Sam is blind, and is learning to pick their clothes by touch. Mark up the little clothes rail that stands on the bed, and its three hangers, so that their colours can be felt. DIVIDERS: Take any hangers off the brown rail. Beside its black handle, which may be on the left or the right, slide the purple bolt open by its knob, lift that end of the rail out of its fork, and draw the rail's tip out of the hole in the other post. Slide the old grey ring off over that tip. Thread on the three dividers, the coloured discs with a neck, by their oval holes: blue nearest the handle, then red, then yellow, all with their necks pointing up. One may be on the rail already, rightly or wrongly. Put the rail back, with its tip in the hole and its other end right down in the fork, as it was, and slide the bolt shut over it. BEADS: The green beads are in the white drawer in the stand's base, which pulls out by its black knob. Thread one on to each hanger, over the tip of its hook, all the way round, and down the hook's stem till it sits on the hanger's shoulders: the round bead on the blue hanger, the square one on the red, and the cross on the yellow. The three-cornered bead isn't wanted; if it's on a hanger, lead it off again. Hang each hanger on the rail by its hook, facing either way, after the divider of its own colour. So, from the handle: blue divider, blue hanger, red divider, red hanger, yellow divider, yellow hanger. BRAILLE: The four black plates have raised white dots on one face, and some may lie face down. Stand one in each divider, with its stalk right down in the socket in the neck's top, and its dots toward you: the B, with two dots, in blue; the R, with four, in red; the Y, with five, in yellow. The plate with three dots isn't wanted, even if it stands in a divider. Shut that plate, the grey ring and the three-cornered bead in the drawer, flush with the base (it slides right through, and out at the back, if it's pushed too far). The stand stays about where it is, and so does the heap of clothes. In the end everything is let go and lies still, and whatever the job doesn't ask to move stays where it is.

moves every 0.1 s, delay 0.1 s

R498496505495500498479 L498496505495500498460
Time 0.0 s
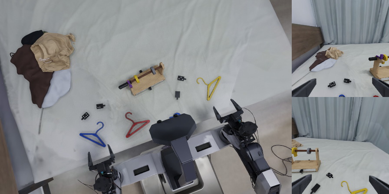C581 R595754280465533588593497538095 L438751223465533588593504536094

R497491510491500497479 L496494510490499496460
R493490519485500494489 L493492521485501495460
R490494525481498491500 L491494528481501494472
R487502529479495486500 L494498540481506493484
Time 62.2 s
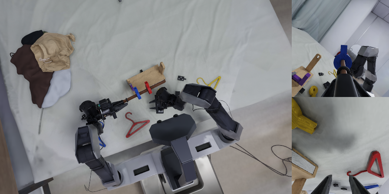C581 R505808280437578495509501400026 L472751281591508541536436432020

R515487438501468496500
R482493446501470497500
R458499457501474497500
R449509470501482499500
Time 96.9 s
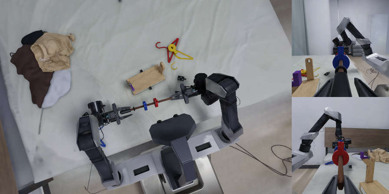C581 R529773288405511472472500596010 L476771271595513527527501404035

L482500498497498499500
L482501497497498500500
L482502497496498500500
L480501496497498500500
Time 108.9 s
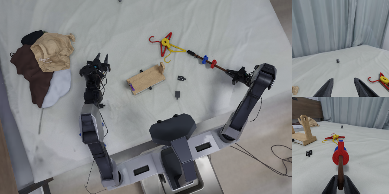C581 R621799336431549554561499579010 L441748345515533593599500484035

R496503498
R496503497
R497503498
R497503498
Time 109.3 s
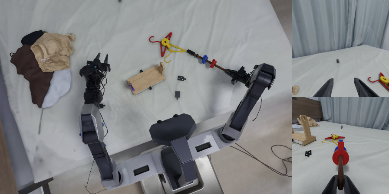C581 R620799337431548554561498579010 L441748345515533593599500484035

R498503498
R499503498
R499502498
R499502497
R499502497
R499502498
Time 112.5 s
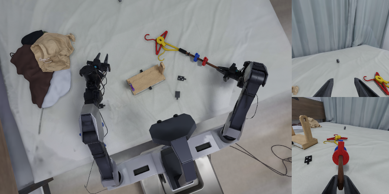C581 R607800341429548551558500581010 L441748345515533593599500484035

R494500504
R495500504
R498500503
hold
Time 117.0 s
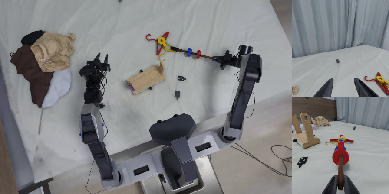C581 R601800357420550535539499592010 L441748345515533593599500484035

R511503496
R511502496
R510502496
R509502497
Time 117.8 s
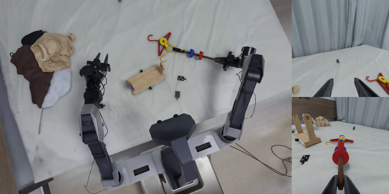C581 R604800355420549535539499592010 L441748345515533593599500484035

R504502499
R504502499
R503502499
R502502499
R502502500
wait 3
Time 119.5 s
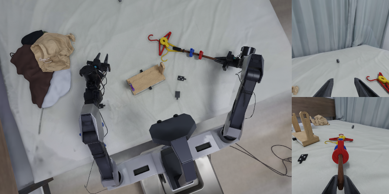C581 R604802356422551536541499591010 L441748345515533593599500484035

R490498503
R491498502
R491498502
R492498501
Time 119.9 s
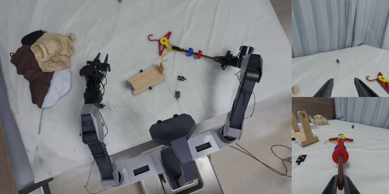C581 R603802357422551536541499591010 L441748345515533593599500484035

R494497500
R495497499
R495497499
R495497500
R495497500
R496498500
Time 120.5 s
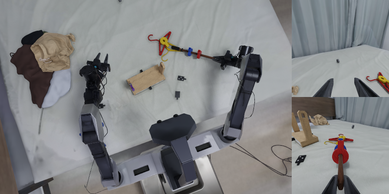C581 R602802358422551536541499591010 L441748345515533593599500484035

R497498500
R498498500
R499498500
hold
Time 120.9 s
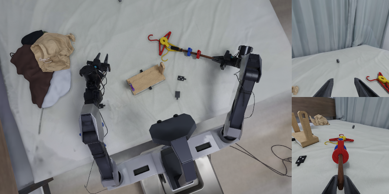C581 R601802358422551535541499591010 L441748345515533593599500484035

hold
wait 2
R504495497
R507490494500502501491
R513488489500505501491
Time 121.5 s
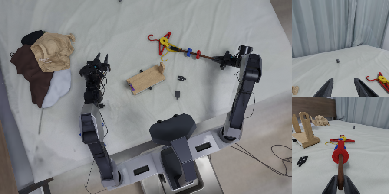C581 R601801357421550535540500592010 L441748345515533593599500484035

R519489485501506500491
R522492482501507499491
R522495481501508499491
R521498480500508500491
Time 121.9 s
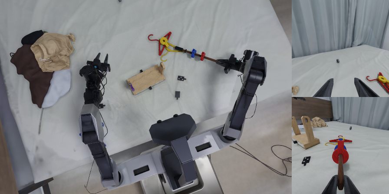C581 R607797350424550541547500588010 L441748345515533593599500484035

R521499480500508500491
R521502479500508500491
R519504480500507500491
R513504487500505500491
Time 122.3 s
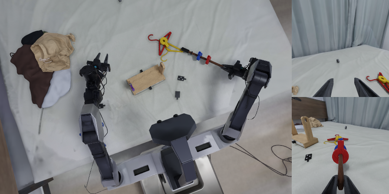C581 R614797342428549548555500583010 L441748345515533593599500484035

R511505489500505500491
R510507489500504500491
R510508489499504500491
R509507491499504500491
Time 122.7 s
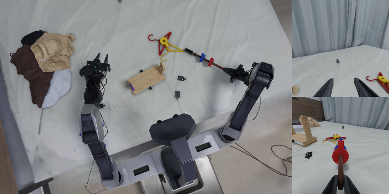C581 R617798338430549552560499580010 L441748345515533593599500484035

R506505493500503500490
R505506495
R504508497499502500491
R504509497
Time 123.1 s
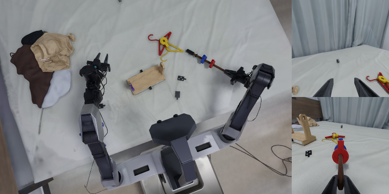C581 R619800336432549554562499579010 L441748345515533593599500484035

R504510496
R503508497499502499491
R503505498
R502503498
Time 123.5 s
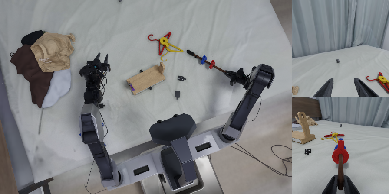C581 R620803335433550555563500578010 L441748345515533593599500484035

R502502499
R502502499
R502502499
R502502499
R502501500
hold
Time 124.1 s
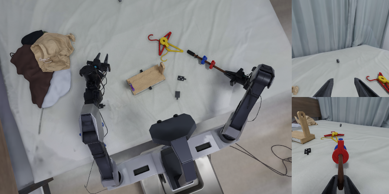C581 R620803335433550555563500577010 L441748345515533593599500484035

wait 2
R499500501499500498506
R498500501498499497500
R498500501497499495500
R497499503497499494500
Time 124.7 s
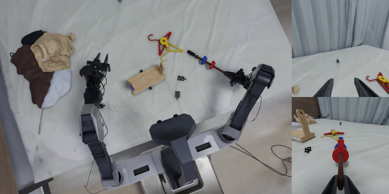C581 R620804334435553554564500577010 L441748345515533593599500484035

R496499503496499494500
R496499503496499494500
R496498503496499494500
R496498503497498494500
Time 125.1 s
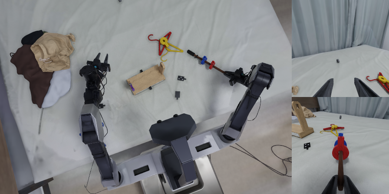C581 R620804335439561550564500577010 L441748345515533593599500484035

R494498504498498497500
R492499503
R491499503
R492498503
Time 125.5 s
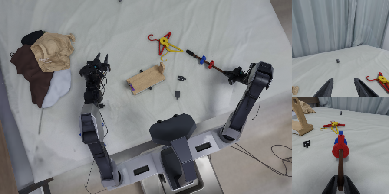C581 R619804336441565548563500577010 L441748345515533593599500484035

R492498502
R493499502
R495499501
R496499501
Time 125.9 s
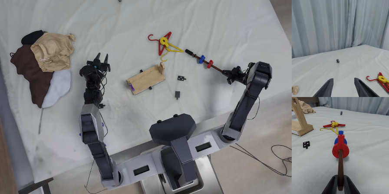C581 R617804336441565548563500578010 L441748345515533593599500484035

R497499501
R497499501
R497499500
R498499500
hold
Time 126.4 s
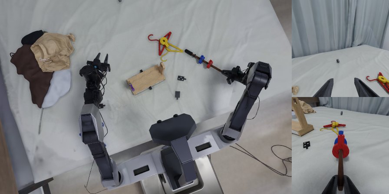C581 R617804336441565548563500578010 L441748345515533593599500484035

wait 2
R499499500501499500500
R498499499
R497499498
R496499497500498499500
R497499497
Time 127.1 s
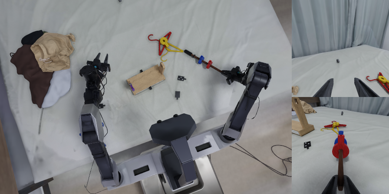C581 R616804336441565547562499578010 L441748345515533593599500484035

R498499498
hold
hold
hold
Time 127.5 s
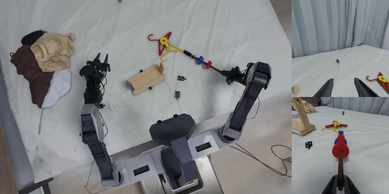C581 R615804335441566547561499579010 L441748345515533593599500484035

hold
R498501500
R497502500500500501500
R494501501
R493500502
R491500502500499500500
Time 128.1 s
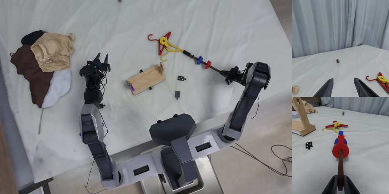C581 R614804336440565547561499579010 L441748345515533593599500484035

R490500502
R490500503500498500500
R490500503
R491500503
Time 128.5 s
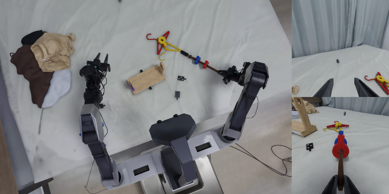C581 R610804336440565546560499580010 L441748345515533593599500484035

R491500504
R491500504501499500500
R491500503
R494499502
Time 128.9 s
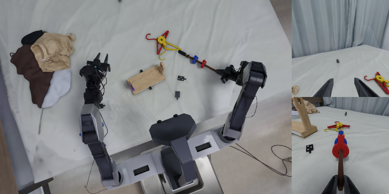C581 R607804337439565545559499581010 L441748345515533593599500484035

R495499503
R494499503500499500500
R494499503
R495500503
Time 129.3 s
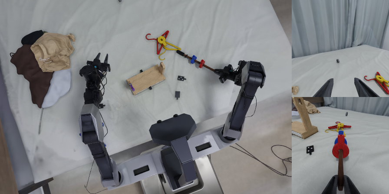C581 R604804338439565545558499581010 L441748345515533593599500484035

R495500503
R497500503
hold
hold
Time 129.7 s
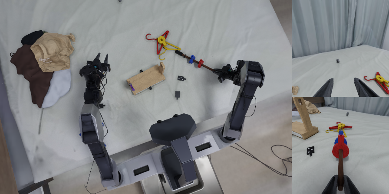C581 R602804338438565544558499582010 L441748345515533593599500484035

hold
R498500499
R496500497
R492499496
R489499495
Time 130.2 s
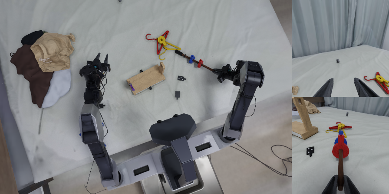C581 R602804338439565545558499581010 L441748345515533593599500484035

R487499496
R487500496
R487500497
R487500498
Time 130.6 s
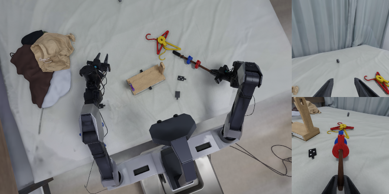C581 R597804337439565545558499581010 L441748345515533593599500484035

R487499499
R487499499
R487499501
R487500502
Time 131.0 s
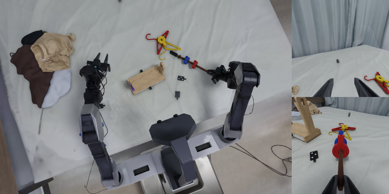C581 R592804337439565545558499581010 L441748345515533593599500484035

R489500504
R491501505
R494501505
R496501505
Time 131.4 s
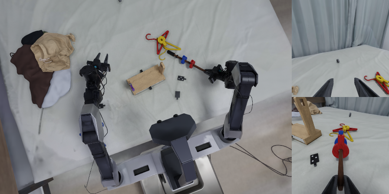C581 R588804338439565544558499581010 L441748345515533593599500484035

R498501505
R498500505
R498500505
R498501506
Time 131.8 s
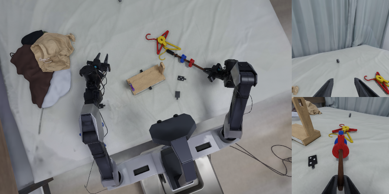C581 R587804340439565544558499582010 L441748345515533593599500484035

R499501507
R500501508
R501501510499501500500
R501501512
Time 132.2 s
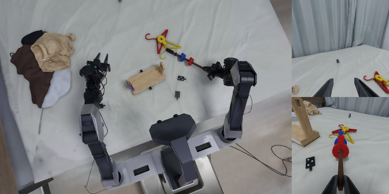C581 R587804342438565544558499582010 L441748345515533593599500484035

R501501515
R501501516500502500500
R500501516
R499501515
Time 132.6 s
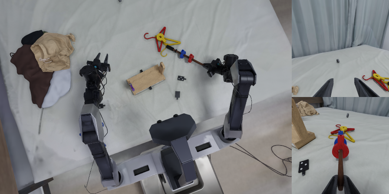C581 R587803348439565545559500581010 L441748345515533593599500484035

R497501515
R496502514500502500500
R493502513
R491502512
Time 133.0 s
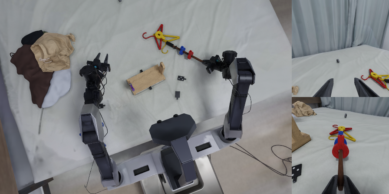C581 R586803354440565546560500580010 L441748345515533593599500484035

R489501510
R487501508500501500500
R486501507
R486501506
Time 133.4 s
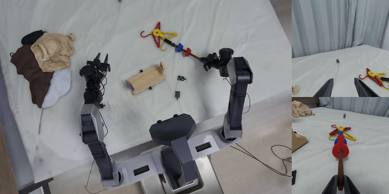C581 R581804357441565547562500579010 L441748345515533593599500484035

R491502504500501500500
R493502503
R493501504
R493501504
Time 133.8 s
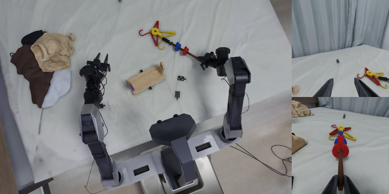C581 R578804359441565548562499578010 L441748345515533593599500484035

R493501503
R494501503
R493501504500501500500
R495501503
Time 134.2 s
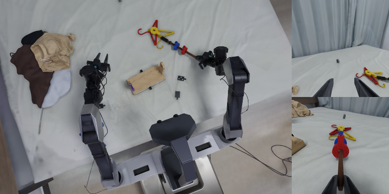C581 R576804360441565548563499578010 L441748345515533593599500484035

R497501502
R499502501
hold
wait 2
R500501500500500501490
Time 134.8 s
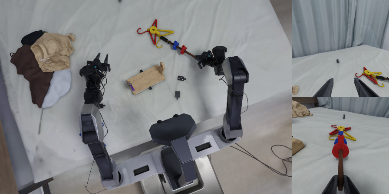C581 R574804361442565548563499578010 L441748345515533593599500484035

hold
hold
hold
R503497499
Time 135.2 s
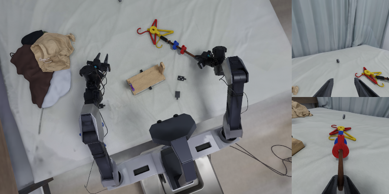C581 R574804361441565548563499578010 L441748345515533593599500484035

R505495498
R505491498
R505488500501499499491
R501487504
R497488506501498500491
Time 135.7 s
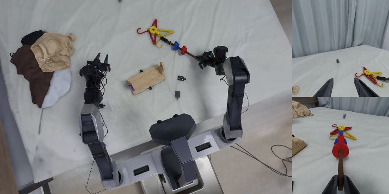C581 R575803360441566547563501578010 L441748345515533593599500484035

R495491509501497501491
R494496510501497501491
R494500510
R494503509501498499491
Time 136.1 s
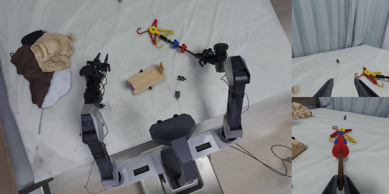C581 R574800363440566546561500579010 L441748345515533593599500484035

R494503507
R494502506
R495501505
R495501505
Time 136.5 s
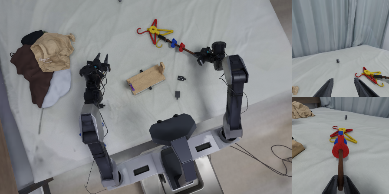C581 R572802365440566545560500580010 L441748345515533593599500484035

R495500505
R495499505
R495499505
R494499505
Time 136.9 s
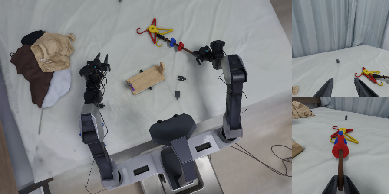C581 R570802367440566545559500581010 L441748345515533593599500484035

R493500504
R493500504
R493499504500499501491
R493499504
